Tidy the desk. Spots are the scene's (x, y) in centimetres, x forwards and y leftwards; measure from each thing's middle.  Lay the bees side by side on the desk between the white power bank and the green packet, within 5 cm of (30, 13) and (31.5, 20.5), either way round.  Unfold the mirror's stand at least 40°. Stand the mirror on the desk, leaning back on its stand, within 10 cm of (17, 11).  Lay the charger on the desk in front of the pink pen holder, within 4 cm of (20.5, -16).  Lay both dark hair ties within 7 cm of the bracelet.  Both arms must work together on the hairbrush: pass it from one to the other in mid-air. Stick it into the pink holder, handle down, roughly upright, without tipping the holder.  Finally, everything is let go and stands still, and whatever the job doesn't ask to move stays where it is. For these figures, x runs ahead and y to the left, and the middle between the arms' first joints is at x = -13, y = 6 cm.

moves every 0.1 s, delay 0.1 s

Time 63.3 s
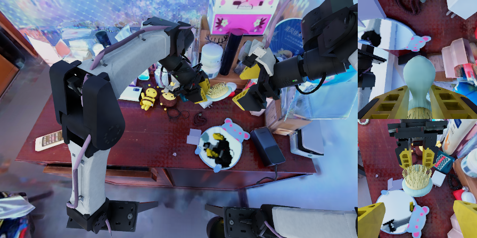C562 R538584323438574526539501592084 L521604330567569471538501592024

hold
hold
hold
R495506501499500501494
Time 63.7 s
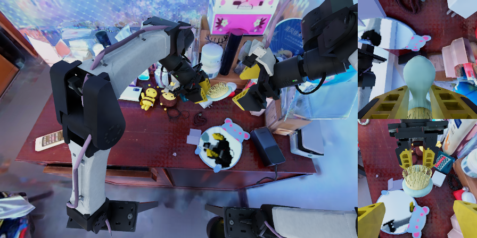C562 R538584323438574526539501592084 L522604330567568471538501592024

R489512503499500500494
R485518505499500500495
R484521507
R487520510
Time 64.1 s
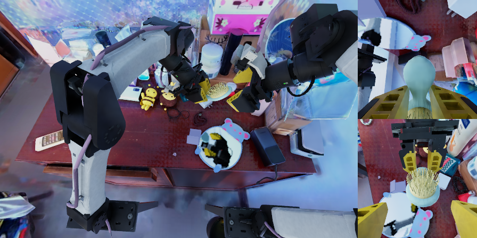C562 R533587323437574523537503593078 L522604330567568471538501592024

R489518512502503499500
R493515512502503499500
R495513511502503498500
R500510510502503498500
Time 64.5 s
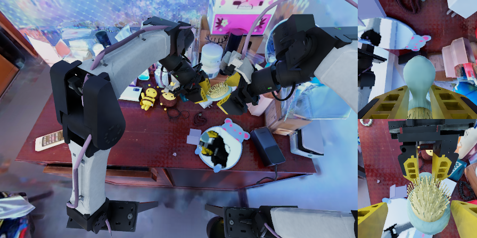C562 R529592324435573522536504593078 L522604330567568471538501592024

R502508508502503497500
R504507506501503497500
R504507505501503497500
R504507504500502497492
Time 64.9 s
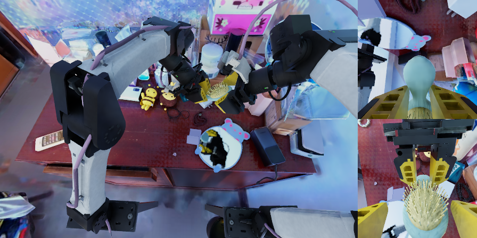C562 R528592325435573524537503593078 L522604330567568471538501592024

R504507503500502497492
R504506503500502497485
R504506503500502497485
R504506503500502497485
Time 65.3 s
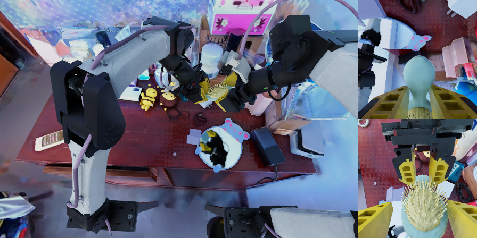C562 R528593326436573524537502593062 L521604330567568471539502592024

R503506501499502498485
R503506500499502498485 L501500502
R503506500499502498485 L501500502
R503506500499502499492 L501500502
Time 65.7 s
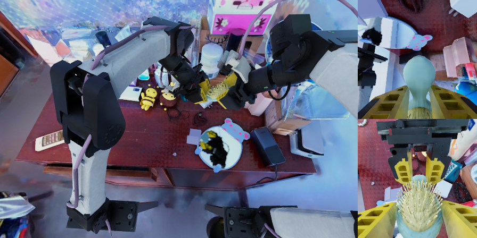C562 R528593326436573525538501593054 L521604329567568470539502592024

R503506500499502499492 L500500503
R503506500498502498492 L500500503501499500533
R503506500 L500500503501499500533
R503506500 L501500501501499500522
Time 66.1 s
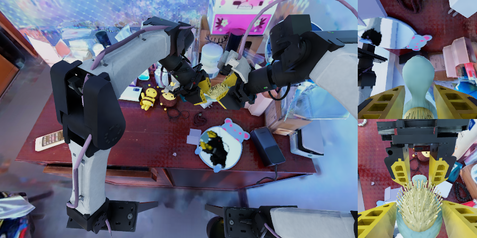C562 R528593326436573525538501593054 L522604330567568471539501592045

R503505500
R503505501
R503505501 L498501498
R503505501 L498501498
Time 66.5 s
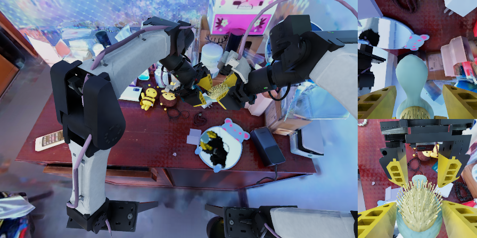C562 R528593326436573525538502593054 L522604331568568472539499592056

R503505501 L487491501
R503505501 L477480505
R503505501 L479480504
R503505501 L474484501504504504500
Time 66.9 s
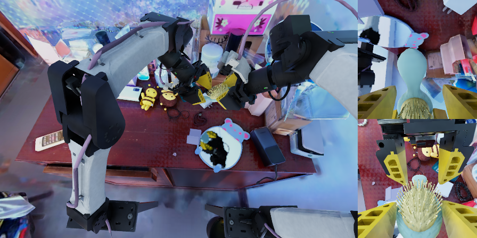C562 R528593326437573525538502592054 L520600332568568473538498592056

R503505501 L472493492506508507500
R515496501500503494490 L472498487510510509500
R527487502500505489490 L472496487514511510500
R532481502501506487490 L475493487515511509500
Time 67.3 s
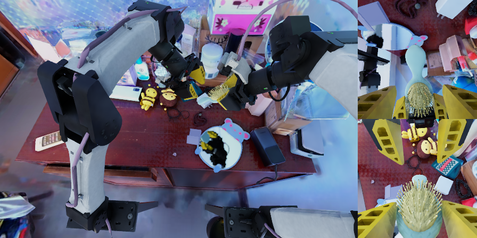C562 R530594326439576524540502592054 L514598333565572474543494590056

R538475503502506485490 L473488488517511508500
R541475500501506483490 L472488488518511508500
R539478498500505484490 L473492489516510508500
R540479498500506483490 L473492491517510509500
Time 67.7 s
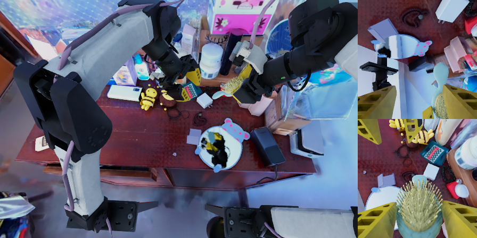C562 R540586327452583530546495589054 L509596329558578478552485584056

R542480496499506482490 L473492493518510509500
R539481497499506484490 L474493493517510508500
R543482498500506483490 L473492494518510508505
R546484498499506482490 L473492494520511508505
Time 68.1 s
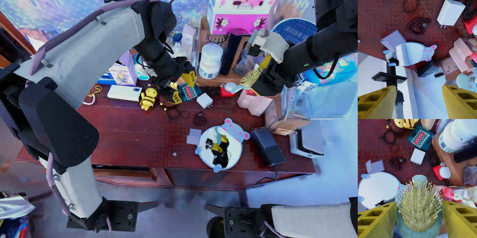C562 R550580328467589533550487585054 L503595327552584484560477577057

R542487499499505483490 L475493495518510508500
R544489501499506483490 L475492495519510508500
R546493501499506482490 L474492497520511508500
R545494502500506483490 L475493496518510508500
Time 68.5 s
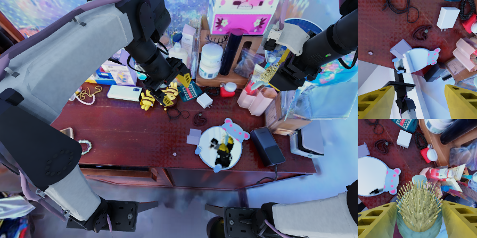C562 R562576329483593533553480582054 L498593325547588492568470567061

R542499504499504485490 L472491497520511509500
R538503505498503486490 L470491496523512510500
R530510507496502490490 L467491494525513511500
R523516507495501493490 L466489495526514511500
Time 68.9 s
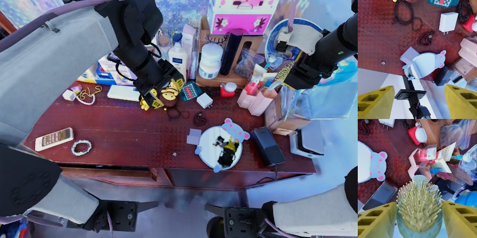C562 R573578330497595531555476580054 L491591322541591501576465554061

R516510506497500496490 L467488497527514511505
R511502504500499497490 L467490499527514511505
R508497502501499497490 L467491498526515512500
R507495502502499497490 L468490499527515512500
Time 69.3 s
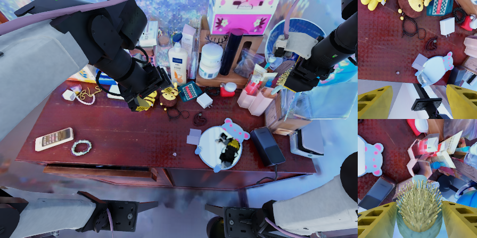C562 R576583331499597526555479581054 L483589318536592516585461536065

R507495502502499497490 L468490500527515512500
R507494502502500498490 L468490499527515512500
R506494502502500498490 L476491503521510510500
R506494502502500498490 L479491503520510509500
